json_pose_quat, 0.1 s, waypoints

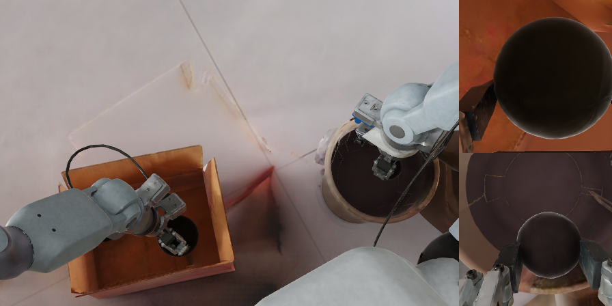R 206 -358 281, -13 -9 -99, 42 -91 3, 47. L 306 101 129, -23 -24 -94, -92 -26 29, 88. Camera 121 63 1446, 22 -12 -97, -47 -88 0
{"right": {"position": [0.206, -0.358, 0.281], "rotation": [0.029, 0.974, 0.213, -0.072], "gripper": 0.047}, "left": {"position": [0.306, 0.101, 0.129], "rotation": [0.167, 0.795, -0.583, -0.023], "gripper": 0.088}}

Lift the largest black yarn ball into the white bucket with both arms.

{"right": {"position": [0.196, -0.360, 0.238], "rotation": [0.013, 0.973, 0.218, -0.080], "gripper": 0.004}, "left": {"position": [0.308, 0.109, 0.178], "rotation": [0.161, 0.793, -0.587, -0.013], "gripper": 0.048}}
